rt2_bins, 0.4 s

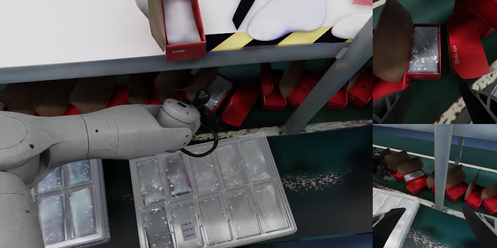R 251 -402 353, 74 33 -59, 38 -92 -3, 82. L 481 -59 103, 49 -38 -79, -63 -78 -1, 60. Camera 109 30 877, 40 -3 -92, -9 -100 0

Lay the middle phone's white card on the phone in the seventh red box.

0 128 128 128 128 128 128 0 42 149 131 144 169 184 97
